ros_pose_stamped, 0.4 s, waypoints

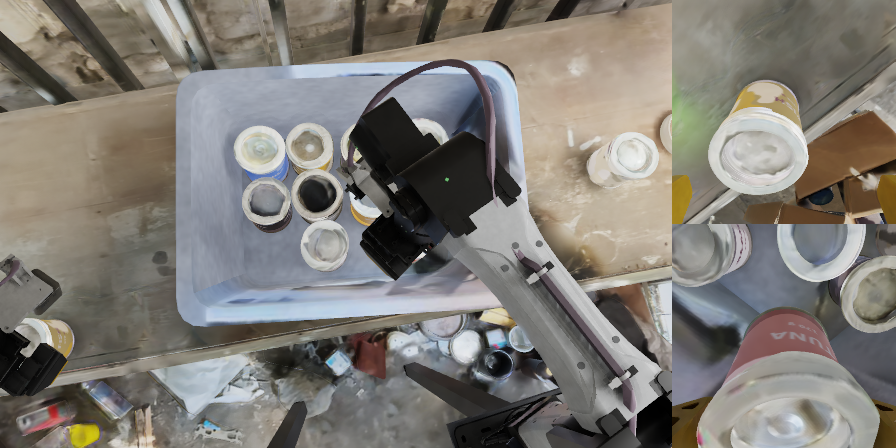R 307 -111 196, 0 1 -100, 47 -88 -1, 67. L 327 412 127, -3 -1 -100, -76 -65 3, 94. Camera 219 11 885, 18 -5 -98, -29 -96 0
right_pose: {position: {x: 0.3073, y: -0.1108, z: 0.1962}, orientation: {x: -0.971, y: -0.240, z: -0.001, w: 0.003}}
right_gripper: {position: 0.0670}
left_pose: {position: {x: 0.3268, y: 0.4123, z: 0.1273}, orientation: {x: 0.908, y: -0.418, z: -0.010, w: 0.010}}
left_gripper: {position: 0.0936}

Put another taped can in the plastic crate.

right_pose: {position: {x: 0.3052, y: -0.0956, z: 0.1898}, orientation: {x: -0.971, y: -0.240, z: -0.010, w: 0.003}}
right_gripper: {position: 0.0617}
left_pose: {position: {x: 0.3303, y: 0.4298, z: 0.1252}, orientation: {x: 0.906, y: -0.423, z: -0.008, w: 0.000}}
left_gripper: {position: 0.0940}
